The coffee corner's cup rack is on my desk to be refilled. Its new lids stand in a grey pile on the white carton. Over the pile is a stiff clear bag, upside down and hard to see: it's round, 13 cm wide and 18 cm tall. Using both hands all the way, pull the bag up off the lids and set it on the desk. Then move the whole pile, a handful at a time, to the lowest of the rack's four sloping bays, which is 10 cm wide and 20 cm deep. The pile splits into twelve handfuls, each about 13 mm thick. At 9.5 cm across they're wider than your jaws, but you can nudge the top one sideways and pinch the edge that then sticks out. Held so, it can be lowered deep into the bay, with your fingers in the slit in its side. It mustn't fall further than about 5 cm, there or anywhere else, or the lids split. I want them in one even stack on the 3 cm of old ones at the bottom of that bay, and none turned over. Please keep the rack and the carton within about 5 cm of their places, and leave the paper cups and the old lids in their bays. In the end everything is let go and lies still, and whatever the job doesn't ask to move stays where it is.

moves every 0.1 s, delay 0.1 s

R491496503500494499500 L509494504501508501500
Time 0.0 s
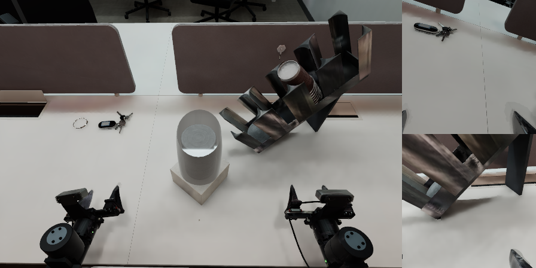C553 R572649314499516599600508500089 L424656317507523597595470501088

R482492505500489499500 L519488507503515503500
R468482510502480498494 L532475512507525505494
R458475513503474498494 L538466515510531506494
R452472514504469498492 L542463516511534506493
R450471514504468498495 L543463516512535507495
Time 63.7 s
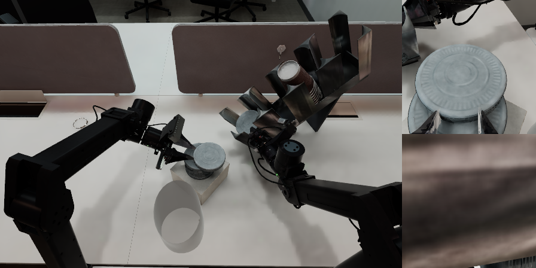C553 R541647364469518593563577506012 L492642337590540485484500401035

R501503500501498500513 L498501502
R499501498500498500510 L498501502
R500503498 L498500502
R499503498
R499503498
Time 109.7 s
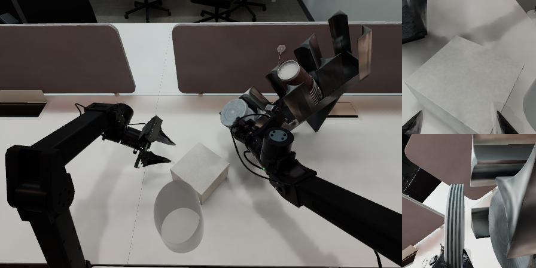C553 R525627358468519593564577506011 L475647341589543486484500401060

R498493501
R498492501503499501490
R498495500
R499496500
R499498500
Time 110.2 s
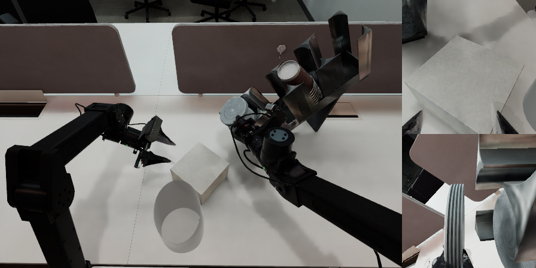C553 R525625358468517593563577508012 L475647341589543486484500401060

R500499500
R500499500
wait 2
R503505502
R507510503
R510517504
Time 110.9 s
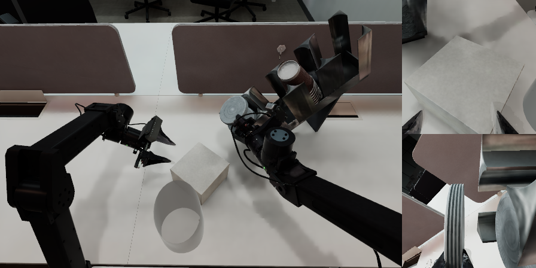C553 R526625358467516593563577509012 L475647341589543486484500401060

R510519503
R509517503
R508515503
R505509501500499499514
R502505500499499499514
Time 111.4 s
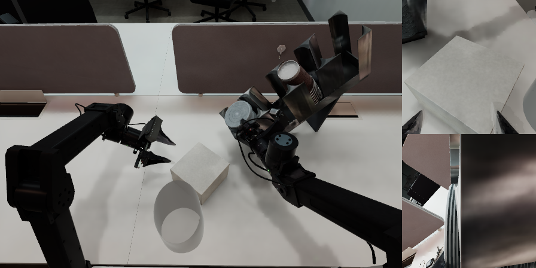C553 R530632360467516593563577509013 L475647341589543486484500401060

R500502499499500500510
R501503499
R501503499
R501502499
R500502499
R500502499
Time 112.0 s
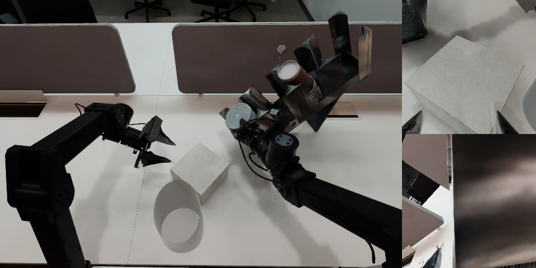C553 R530632360467516593563577509024 L475647341589543486484500401060

R504501492
R506499484
R508496477
R510495474
R510495474500500499510
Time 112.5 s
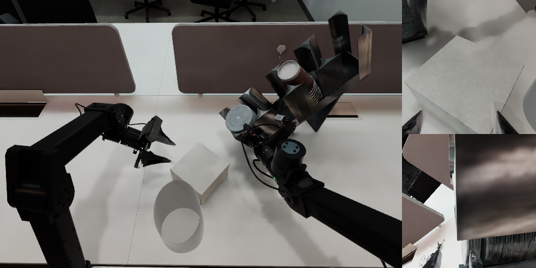C553 R532631353467516593563577509024 L475647341589543486484500401060

R509495476500500499510
R509493475499500499522
R510491474499500499518
R509493477499500499519
R507497481498500499511
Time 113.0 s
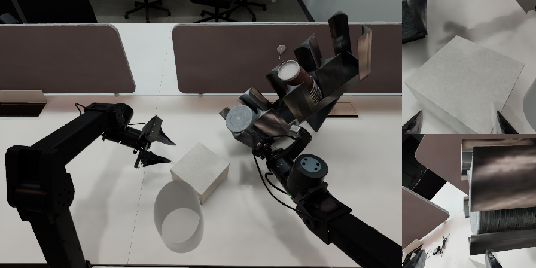C553 R537625340467515593562578510052 L475647341589543486484500401060

R504501490498500499505
R501503497
R500505500
R500503501
R500502501
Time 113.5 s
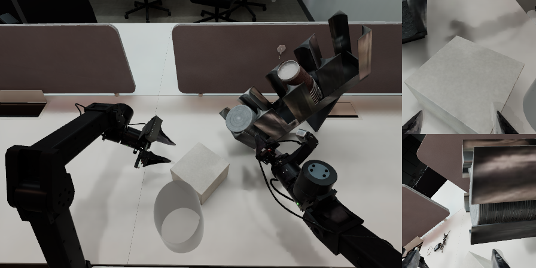C553 R538625337466516593563577510060 L475647341589543486484500401060

R500502501
hold
hold
hold
hold
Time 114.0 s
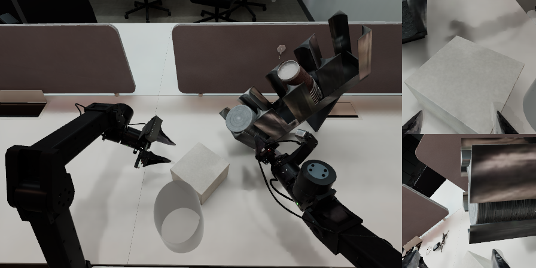C553 R538625337466516593563577509060 L475647341589543486484500401060

hold
hold
hold
hold
hold
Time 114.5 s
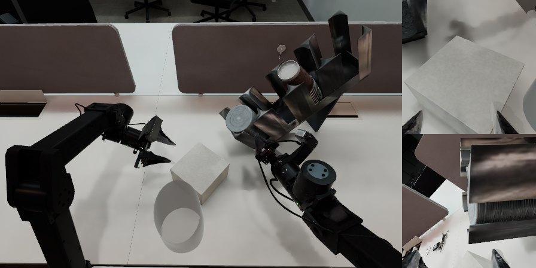C553 R538625337467517593563577509060 L475647341589543486484500401060

hold
hold
hold
hold
hold
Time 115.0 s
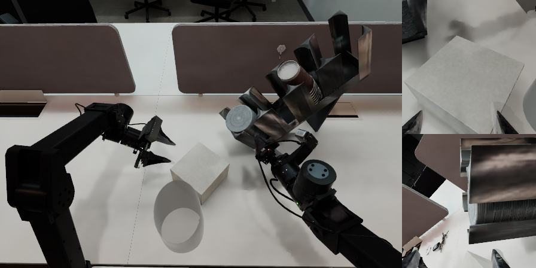C553 R538625337467517593563577509060 L475647341589543486484500401060

done
